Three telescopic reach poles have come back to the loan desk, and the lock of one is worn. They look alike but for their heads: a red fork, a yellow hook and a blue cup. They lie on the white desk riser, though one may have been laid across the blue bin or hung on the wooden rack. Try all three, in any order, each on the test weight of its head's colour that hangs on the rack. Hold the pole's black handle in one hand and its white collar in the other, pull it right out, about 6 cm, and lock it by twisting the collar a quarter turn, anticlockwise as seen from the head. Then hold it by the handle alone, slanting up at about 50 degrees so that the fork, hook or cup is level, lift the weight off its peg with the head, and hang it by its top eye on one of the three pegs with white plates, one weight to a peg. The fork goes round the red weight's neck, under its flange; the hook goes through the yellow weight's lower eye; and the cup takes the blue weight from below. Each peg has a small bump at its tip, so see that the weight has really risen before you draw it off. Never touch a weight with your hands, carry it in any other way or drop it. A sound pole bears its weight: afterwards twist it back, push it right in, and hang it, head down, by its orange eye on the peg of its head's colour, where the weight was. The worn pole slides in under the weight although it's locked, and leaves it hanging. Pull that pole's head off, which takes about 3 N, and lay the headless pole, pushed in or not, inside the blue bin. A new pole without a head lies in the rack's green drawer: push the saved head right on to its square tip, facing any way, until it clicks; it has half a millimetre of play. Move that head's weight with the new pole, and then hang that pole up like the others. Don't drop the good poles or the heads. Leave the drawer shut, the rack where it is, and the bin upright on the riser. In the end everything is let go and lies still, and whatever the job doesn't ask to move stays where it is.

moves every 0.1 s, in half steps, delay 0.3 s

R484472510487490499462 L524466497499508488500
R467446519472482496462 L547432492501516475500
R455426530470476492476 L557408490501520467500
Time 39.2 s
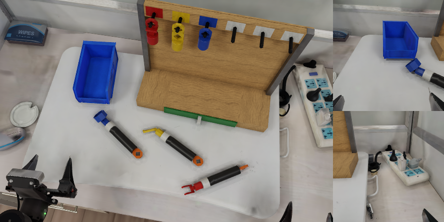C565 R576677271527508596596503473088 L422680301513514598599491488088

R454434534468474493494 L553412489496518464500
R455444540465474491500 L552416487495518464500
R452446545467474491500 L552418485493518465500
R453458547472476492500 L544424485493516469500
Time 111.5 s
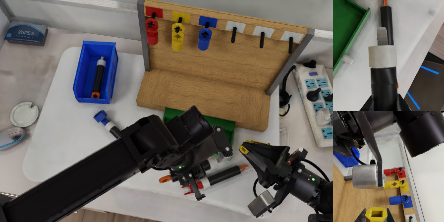C565 R529641296417502556510402518019 L509668290538593499536485408024

R492526491500502490490 L488474480498482502490
R492526490498500490490 L486476481500482502490
R491528488498500490490 L487474478500482500490
R492524490498500492490 L488474482500484500490
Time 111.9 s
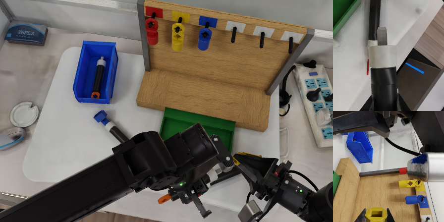C565 R527649293420510559504402521019 L508662281536593499547481414024

R492518491499500494490 L490480490500486502490
R492516493 L490482492500488502490
R495514495501500496490 L491486494500490500490
R495510497 L491486494
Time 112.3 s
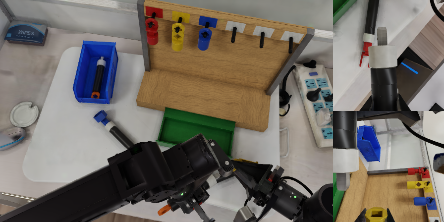C565 R526654291421515559499403523019 L507659277535594501555480419024

R493506497502496500490 L491484494
R493506497 L491484494
R494502499 L492486500
R494500499 L493490504
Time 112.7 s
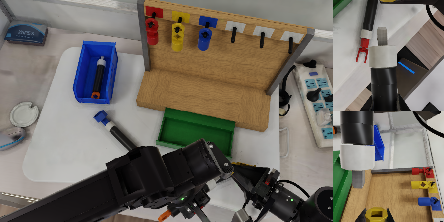C565 R526656290422517560497403524019 L507657275534594501558479421024

R493500497 L491492506
R493500497 L493492506
R496498499 L493492506
R496498499 L493492506
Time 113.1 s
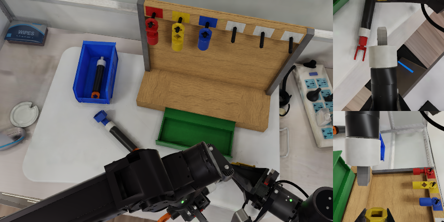C565 R526657290422517560497403524019 L507657274534594501558479422024

L495494503
L497496503
hold
hold
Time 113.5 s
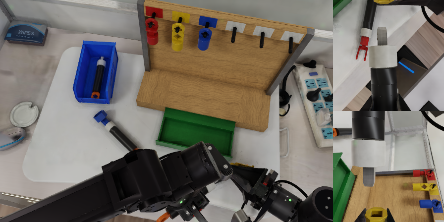C565 R525657290421517559497403524019 L506656274534594502559480422024

hold
R495502497
R491506496498500500490
R493506497
R495506497497502503490
R493506497
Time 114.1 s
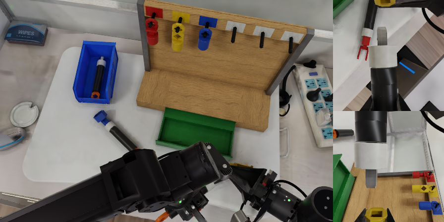C565 R524657289420516558497403524019 L506656274534594502559480422024

R496504499
R496502499
R495502497
R495504497
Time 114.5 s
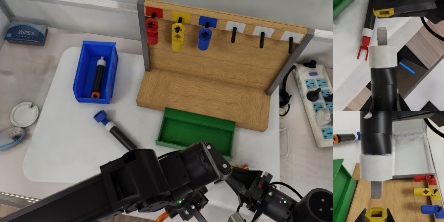C565 R522658288419516557498403525019 L506656274535594502559480422024

hold
hold
hold
hold
